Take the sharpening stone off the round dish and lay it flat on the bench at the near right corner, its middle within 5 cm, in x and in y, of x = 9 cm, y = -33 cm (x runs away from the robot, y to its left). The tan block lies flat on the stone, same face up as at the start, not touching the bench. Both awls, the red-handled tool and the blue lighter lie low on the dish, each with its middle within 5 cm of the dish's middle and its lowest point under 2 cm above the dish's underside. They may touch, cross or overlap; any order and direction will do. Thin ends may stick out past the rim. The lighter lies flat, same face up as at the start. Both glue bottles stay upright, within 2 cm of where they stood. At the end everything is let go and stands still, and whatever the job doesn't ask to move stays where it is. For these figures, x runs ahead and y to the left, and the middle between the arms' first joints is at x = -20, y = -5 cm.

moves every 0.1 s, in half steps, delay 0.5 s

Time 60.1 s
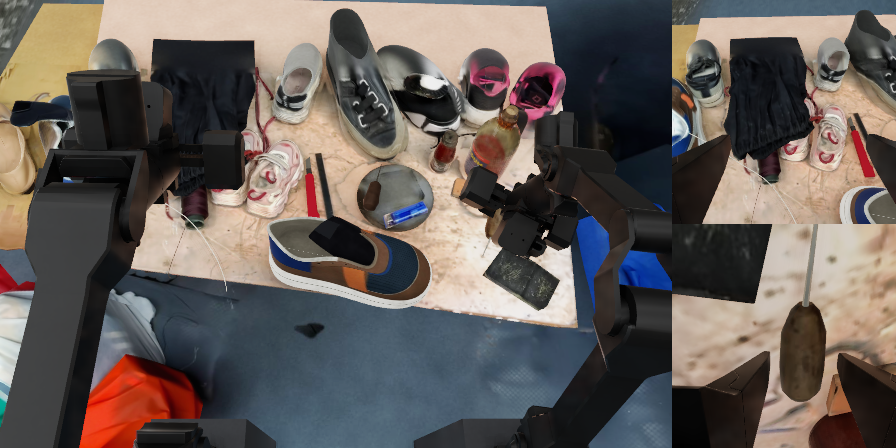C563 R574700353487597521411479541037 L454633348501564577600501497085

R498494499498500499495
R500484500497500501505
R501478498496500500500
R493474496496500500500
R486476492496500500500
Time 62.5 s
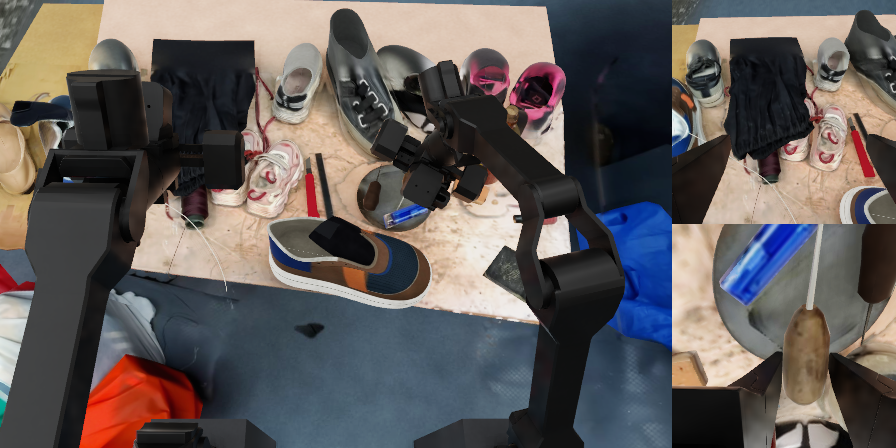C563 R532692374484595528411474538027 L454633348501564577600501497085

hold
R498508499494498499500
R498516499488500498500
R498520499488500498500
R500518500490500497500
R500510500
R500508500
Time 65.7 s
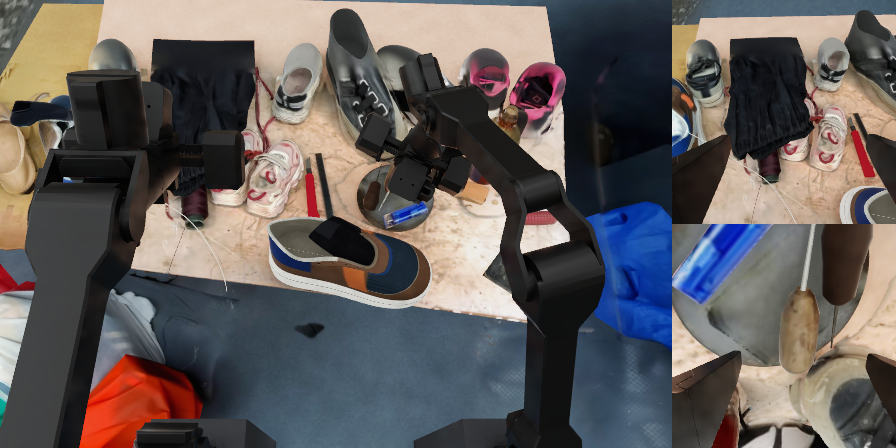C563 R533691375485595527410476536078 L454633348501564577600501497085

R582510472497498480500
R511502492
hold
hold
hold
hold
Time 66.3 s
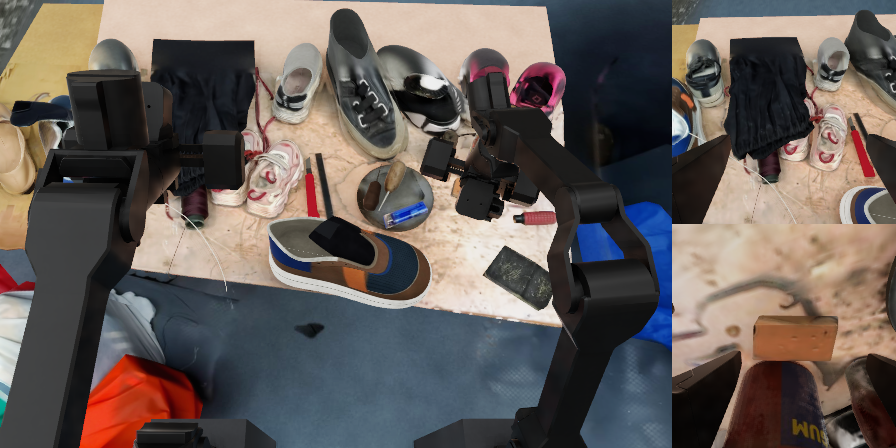C563 R566695367510596526406500534078 L454633348501564577600501497085

R500512500
R502522501
R500528500
R500524500
R500518500
R500518500
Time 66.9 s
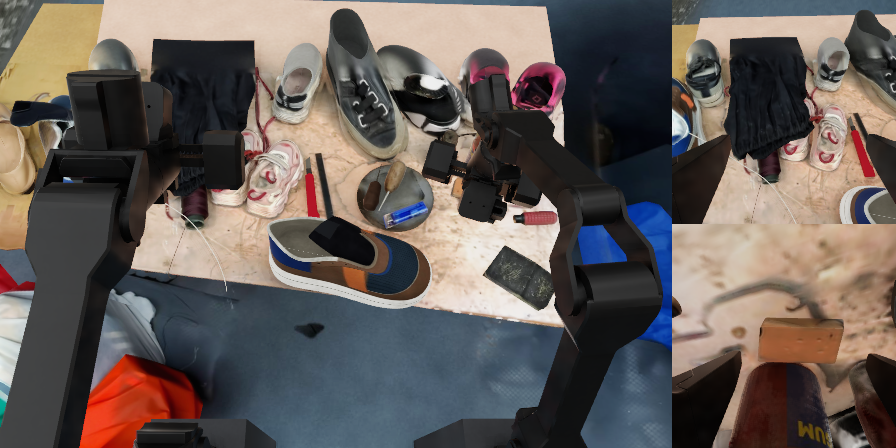C563 R565695367509596526406499534078 L454633348501564577600501497085

R500512500499500497494
R498508499499500497494
R498504499500500500480
R498502499500500500484
R501502498500500500491
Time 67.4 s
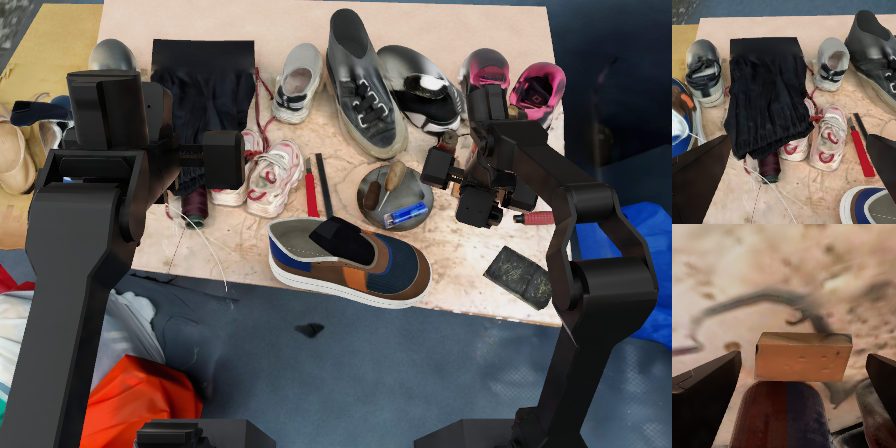C563 R565700367509596526406499534078 L454633348501564577600501497085

R500500500500500500495
R498500499500500500495
R498496499500500500494
R501486498502500501504
R501476498504502500500
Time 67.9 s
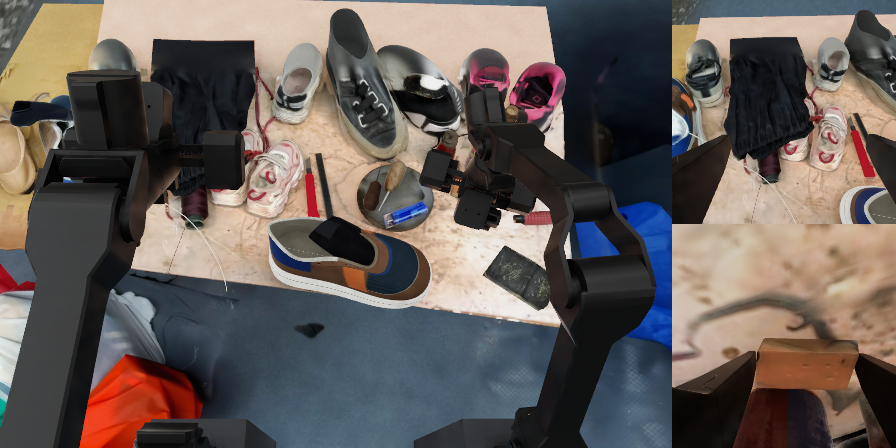C563 R565701367510596526406500534059 L454633348501564577600501497085

R501472494506504501500
R500472488506506501500
R501472487504508500500
R499482493
R499494497
hold
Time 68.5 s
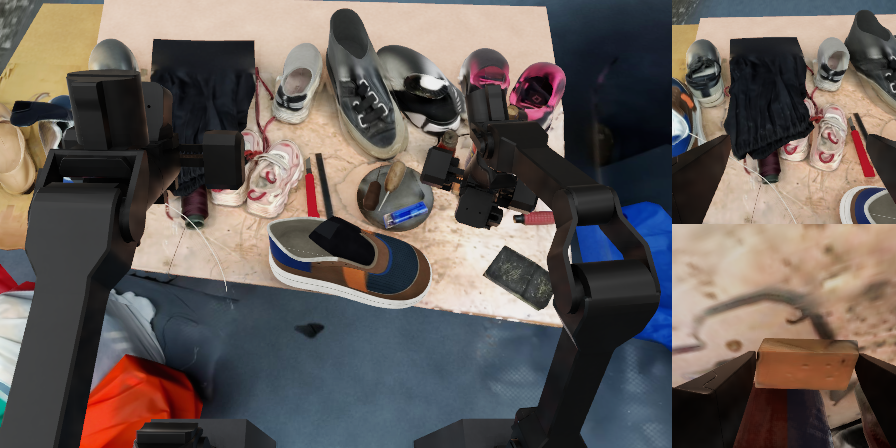C563 R565697367509595528406499535059 L454633348501564577600501497085

hold
hold
hold
hold
hold
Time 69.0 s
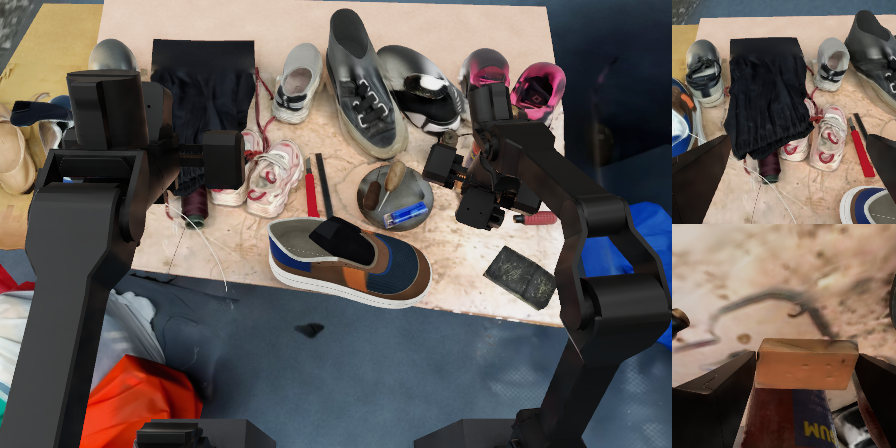C563 R565694365510595530408498538059 L454633348501564577600501497085

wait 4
R504500489500504500500
R520498463497518501500
R538496427495534504500
R553498397495548504500
R553504376494556503500
R548508371494558503500
R541512381496552503500
R532512401497542501500
R519510437498526499500
R507504474500510500500
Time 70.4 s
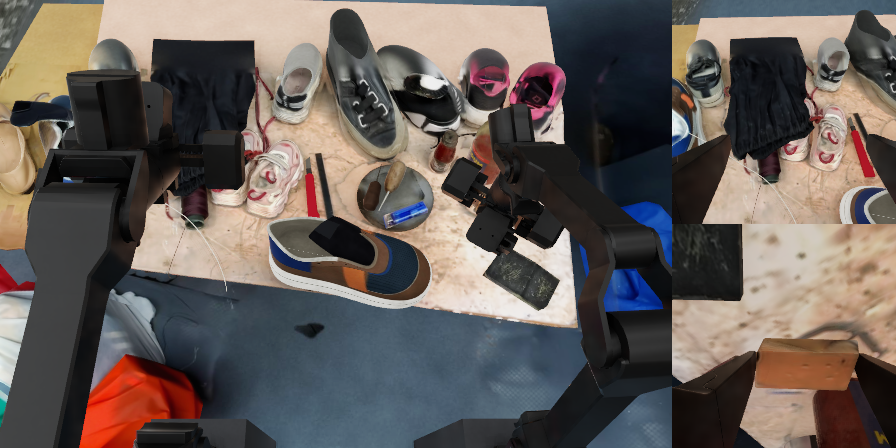C563 R574692346517596523423499564059 L454633348501564577600501497085

R501502494
hold
hold
hold
R500510500
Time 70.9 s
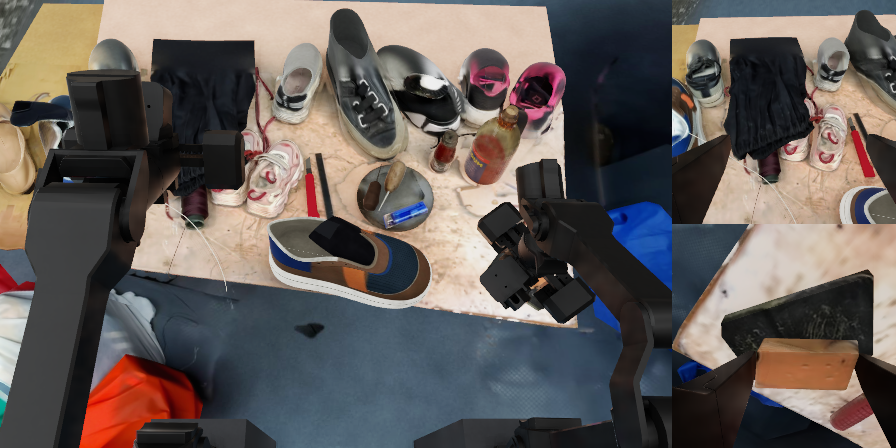C563 R581694326523596515447500585059 L454633348501564577600501497085

R502518501
R502522501498502499500
R502514501
R500510500
R499508502
R500508500
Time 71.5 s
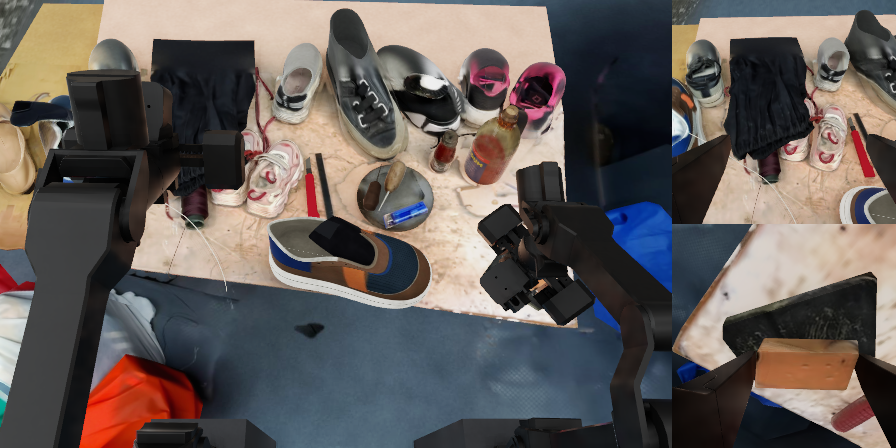C563 R581695326523596515446500584059 L454633348501564577600501497085

R500508500
R499504502501500498518
R496502503500500500518
R497500501500500500512
hold
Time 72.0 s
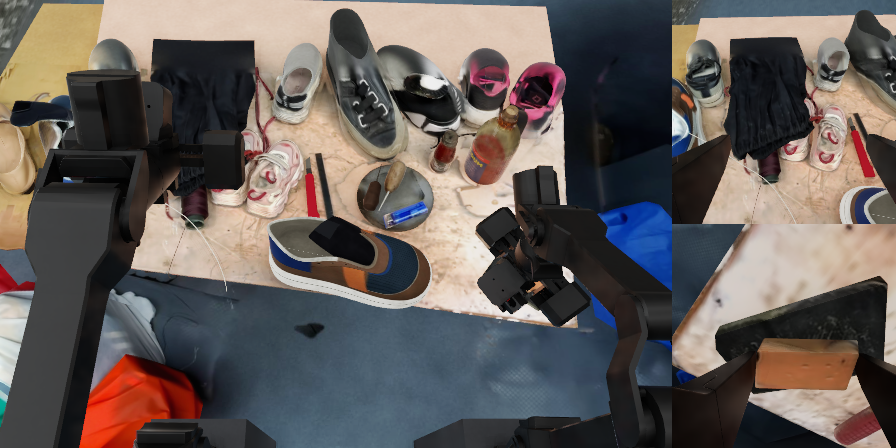C563 R581698327523596514447500585059 L454633348501564577600501497085

R500498500497500501500
R500496500
R501488503490500501500
R500484500485502503500
R500476504478512502500
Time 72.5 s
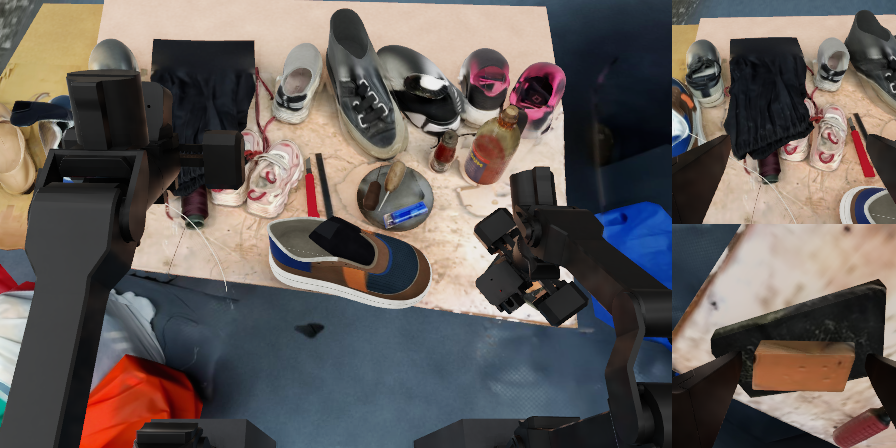C563 R581698327524596515447500585077 L454633348501564577600501497085

R500476509476522503500
R500482509484516500500
R500492504493506501466
R500496504499500502466
R501496503500500500480
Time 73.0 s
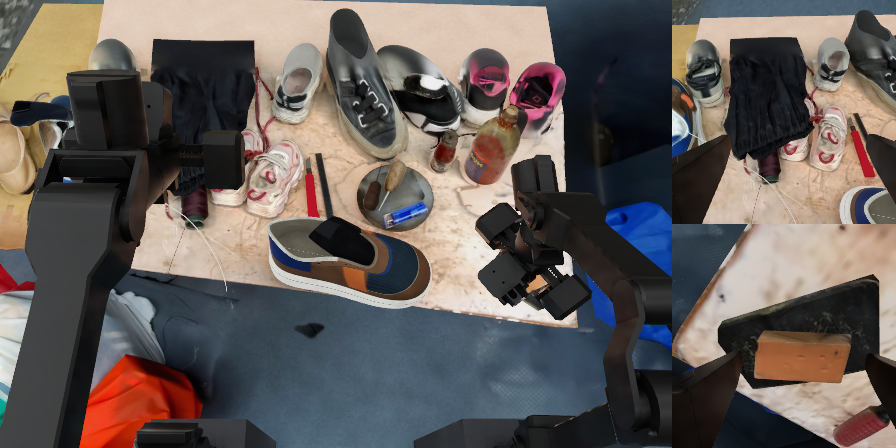C563 R581695328522597504449508586077 L454633348501564577600501497085

hold
hold
hold
hold
hold
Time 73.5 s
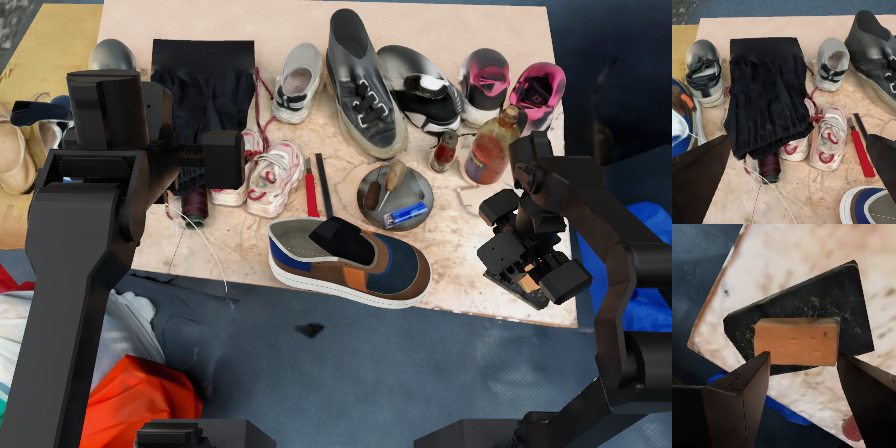C563 R581692329522597495456514589039 L454633348501564577600501497085

hold
R505500516504508505500
R522502556516526516500
R549500601528546527500
R570498621535554536500
R578494612534550533500
R560496572524534523500
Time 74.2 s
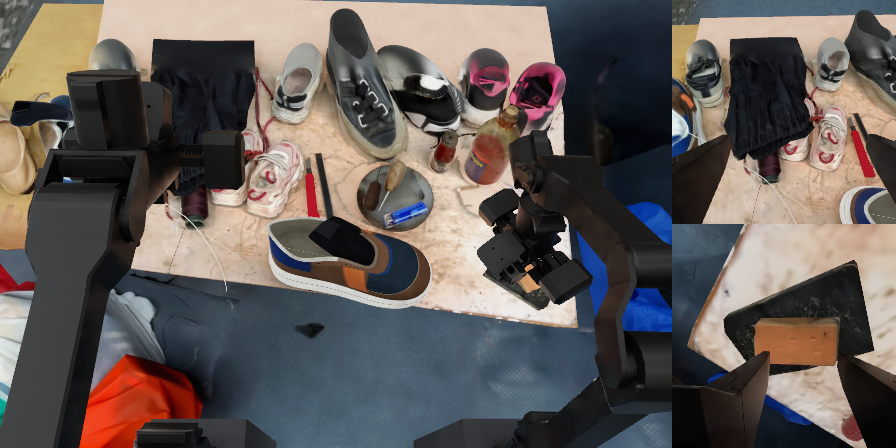C563 R581692330522597496456514589042 L454633348501564577600501497085

R526500531511514509500
R502500508
hold
hold
hold
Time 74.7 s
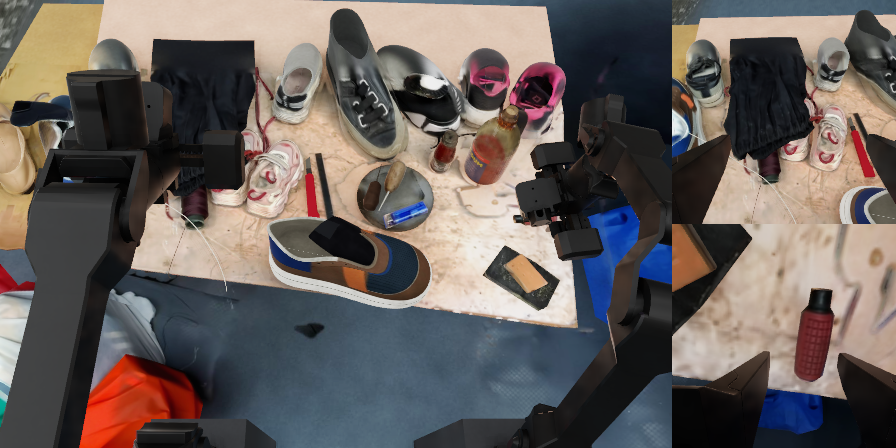C563 R596693354500599516496484599042 L454633348501564577600501497085

hold
R501512498
R500524500
R500530500
R500526500
R500514500
R500512500
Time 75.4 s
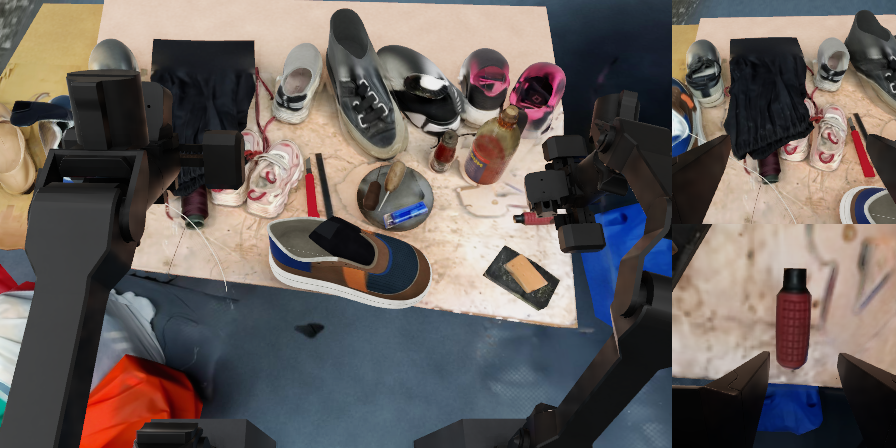C563 R596694355500599517497483598042 L454633348501564577600501497085

R500516500
R498514499
R500508500499500502494
R502504501500500500494
R500504500500500500478
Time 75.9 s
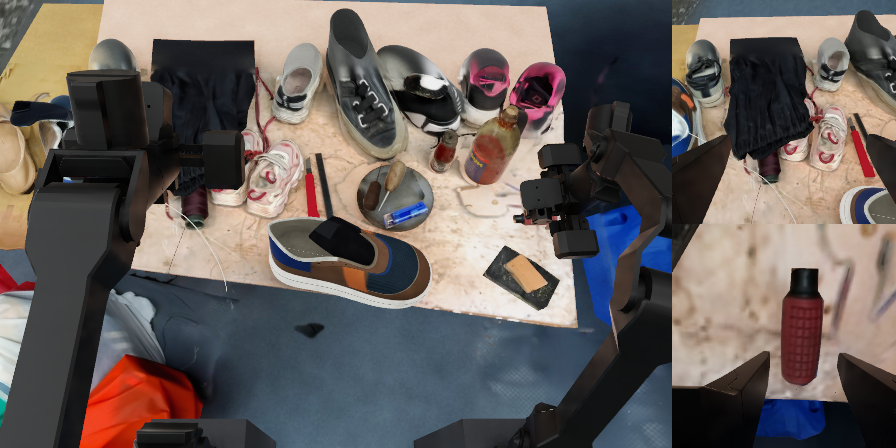C563 R596699355500598517497483598042 L454633348501564577600501497085

R500502500500500500485
R500500500499500502491
R498500499499500502494
R500498500500500500494
R500496500500500500494
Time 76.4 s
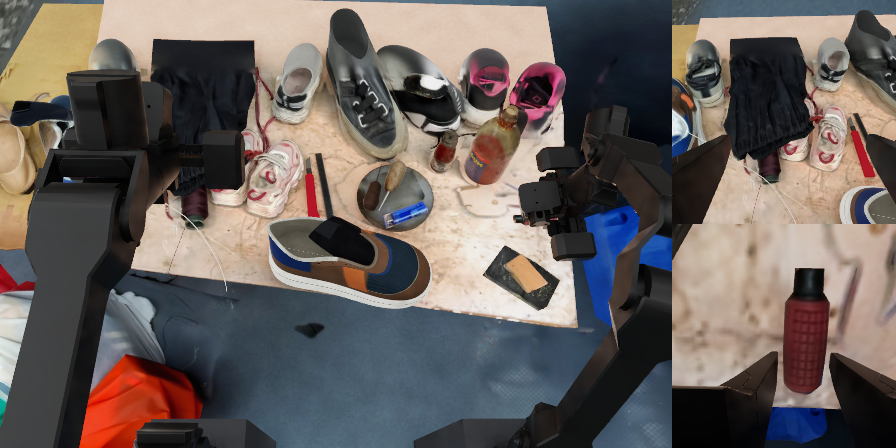C563 R596701354500599517497483598027 L454633348501564577600501497085

R500486500500500500504
R498476499
R497470496
R494470494
R495472493
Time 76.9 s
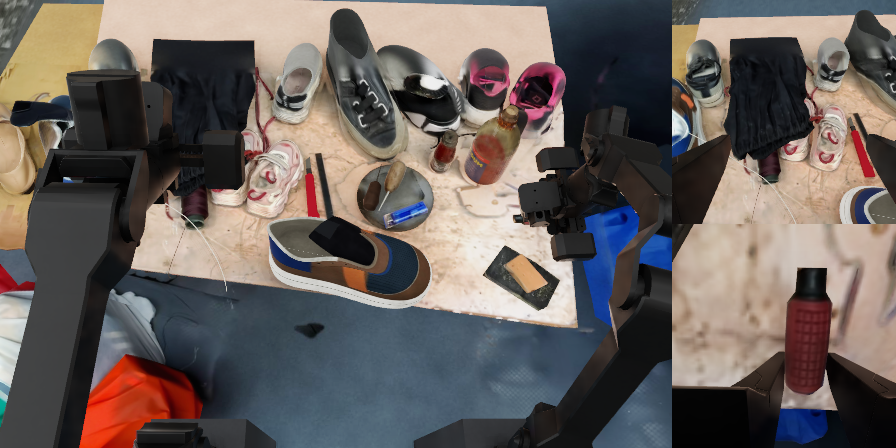C563 R596701354499599517497483599024 L454633348501564577600501497085

R496484495
R498494499
hold
hold
hold
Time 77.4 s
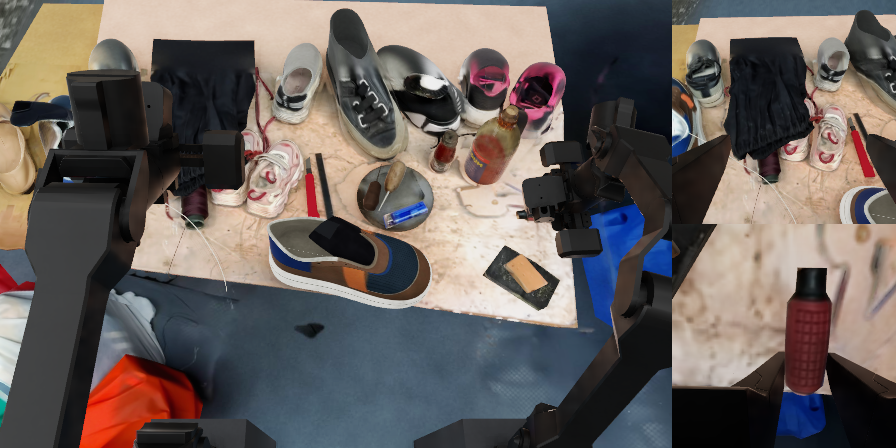C563 R596694353499599517496483599024 L454633348501564577600501497085

hold
hold
R452486487493476501500
R367458456484436500500
R346450440481426501500
R416470462490458501500
R485494490497492501500
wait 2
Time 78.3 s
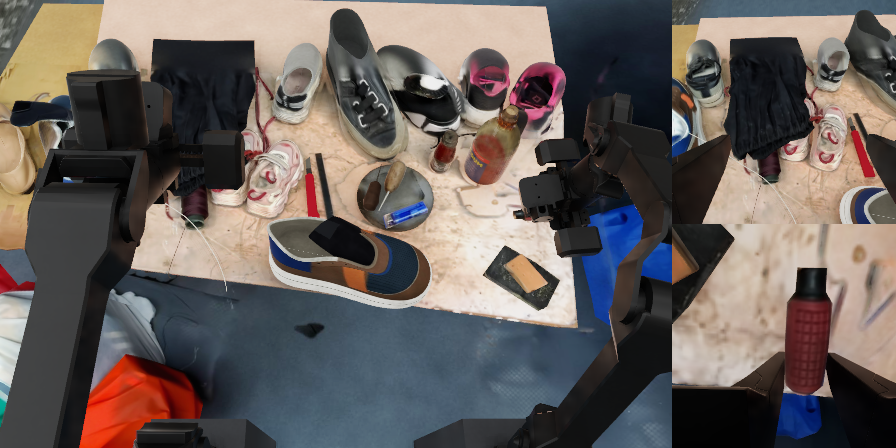C563 R589691351498599514486486598024 L454633348501564577600501497085

hold
hold
hold
R468506537507490499500
R384520614520466502500
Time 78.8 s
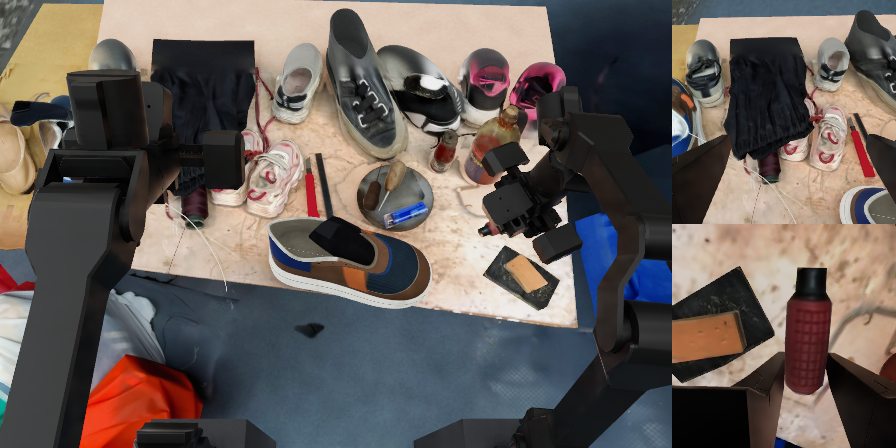C563 R574686345494600506461492592024 L454633348501564577600501497085

R302534660530448503500
R309530625527456506500
R405518552512480502500
R484504512
R505498503
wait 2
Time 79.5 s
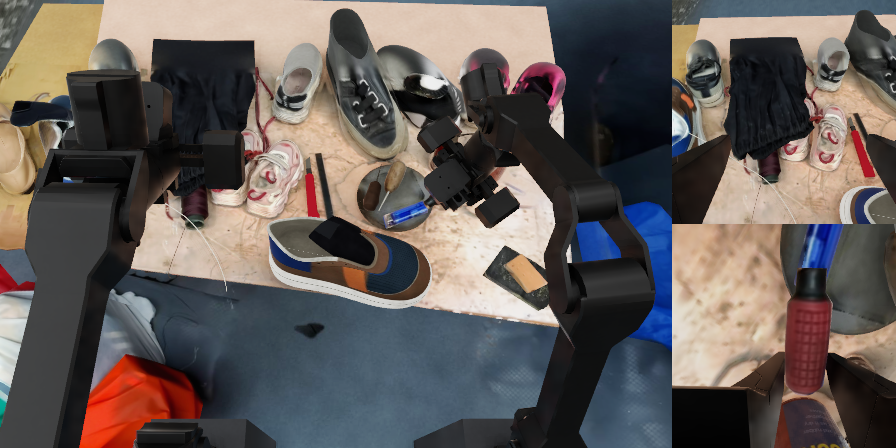C563 R543692369488597520437477575024 L454633348501564577600501497085

hold
hold
R500508500496500500500
R498516499489500499500
R500520500488500498500
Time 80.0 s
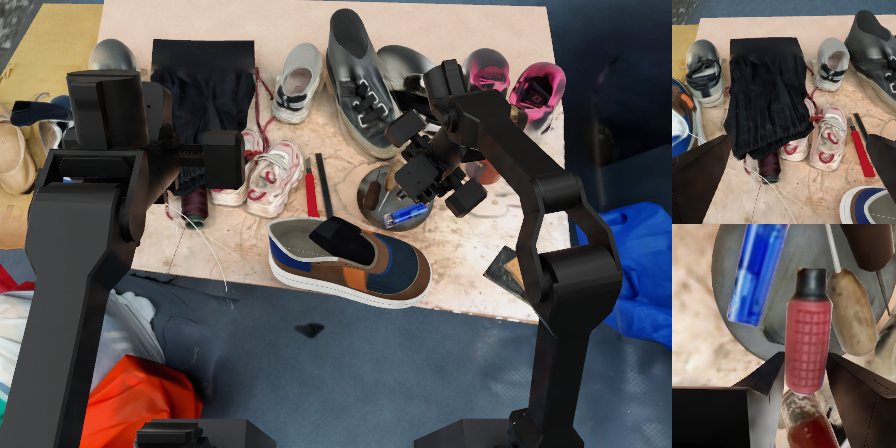C563 R542693370488597520437477574024 L454633348501564577600501497085

R500520500491500500500
R500516500
R500514500
R500508500
R498508499
R499504502498500499514
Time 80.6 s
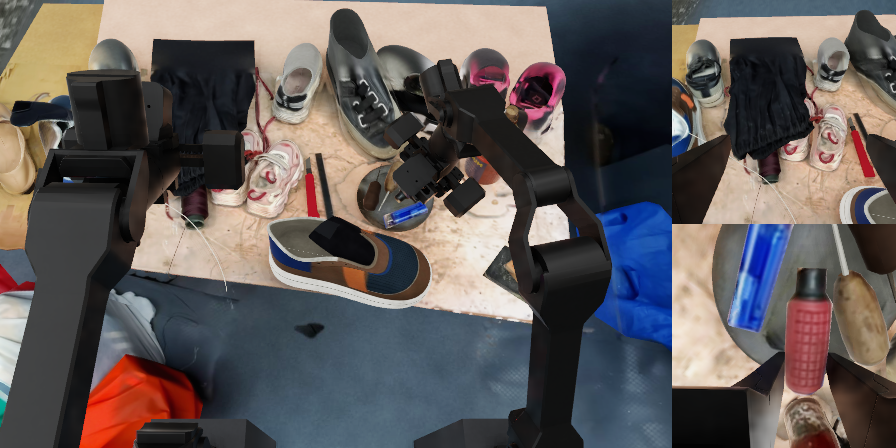C563 R542696370489598514437483576024 L454633348501564577600501497085

R498502503498500499512
R498498503500500500508
hold
R500496500
R500490500
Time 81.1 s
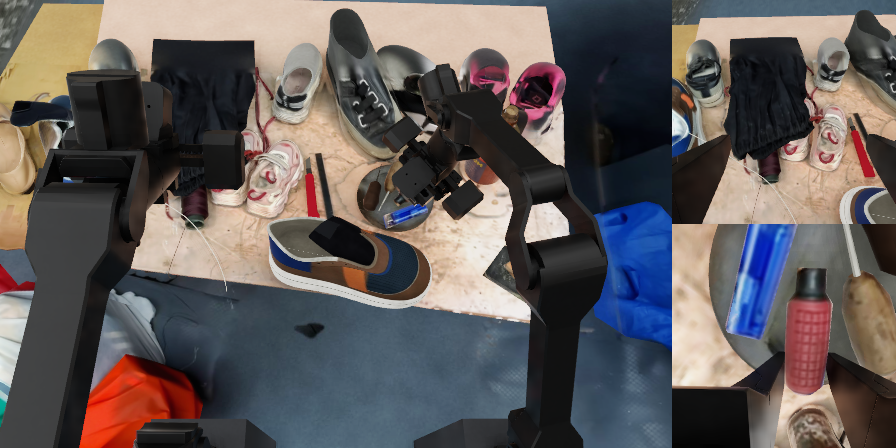C563 R542699370489599513437483576027 L454633348501564577600501497085

R500480500
R498474499
R498472499
R500470500
R500470500
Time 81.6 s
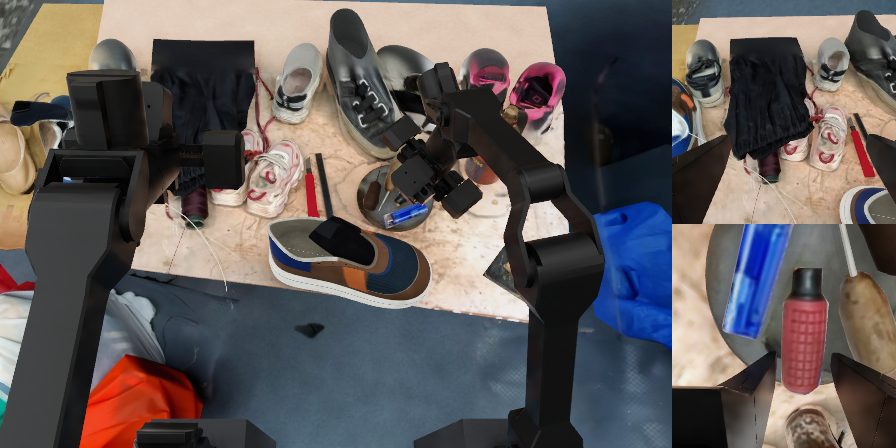C563 R541698370489599512437483576034 L454633348501564577600501497085

R500470500
R500472500
R500480500500500500540
R500488500500500500540
R501496498500500500537
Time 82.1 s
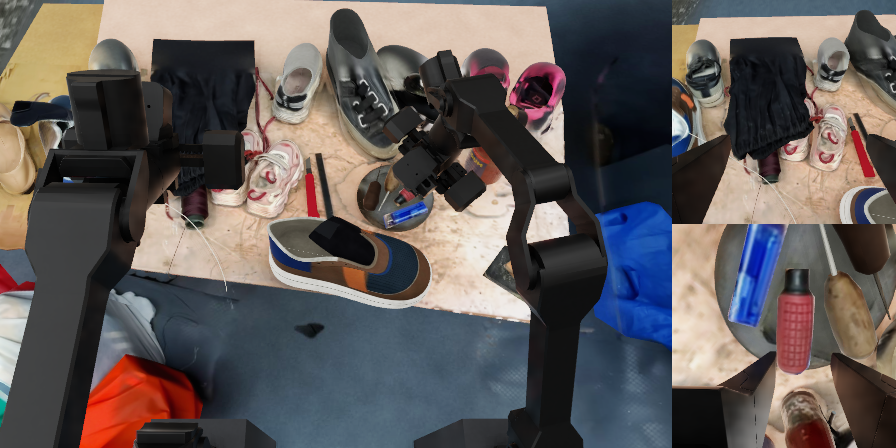C563 R541691370489599513437483576034 L454633348501564577600501497085

R500498500500500500516
hold
hold
hold
hold
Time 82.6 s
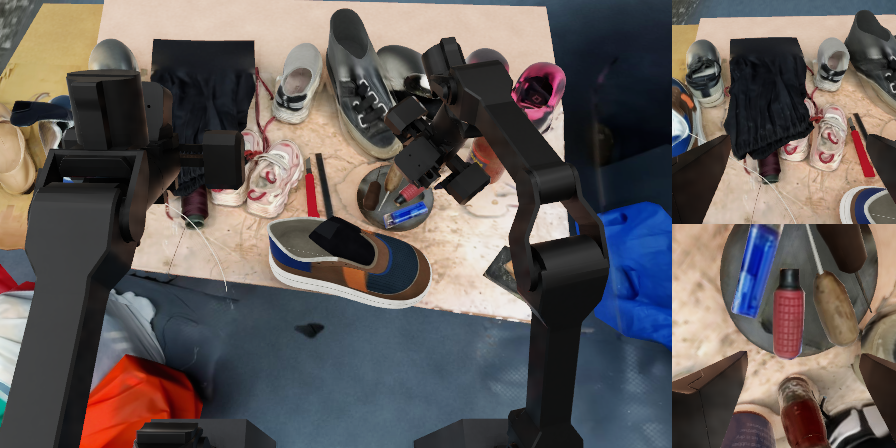C563 R541687370489599513437483576081 L454633348501564577600501497085

R503478486
R513430452
R518394423
R515408431
R509458464
R501494489
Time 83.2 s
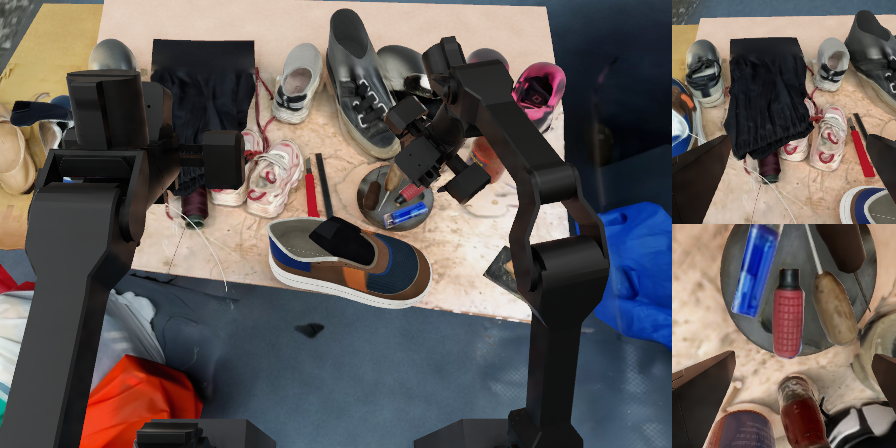C563 R542685370489599513437483576085 L454633348501564577600501497085

hold
hold
hold
hold
hold
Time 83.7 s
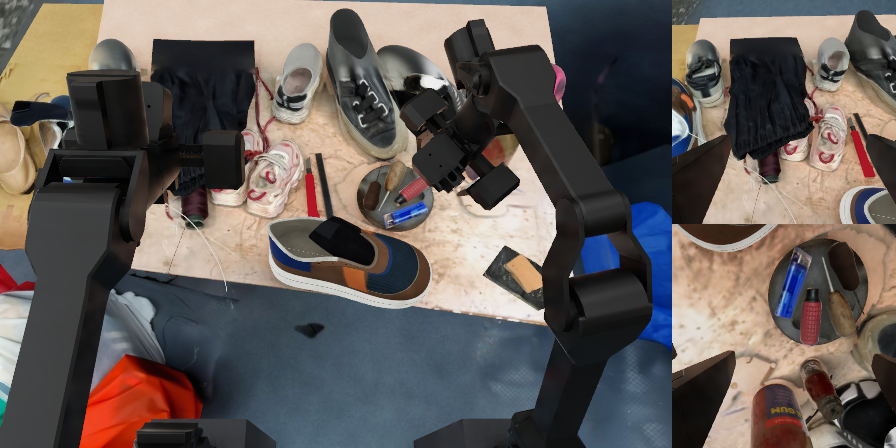C563 R544669358489599513437483576085 L454633348501564577600501497085

hold
hold
hold
hold
hold
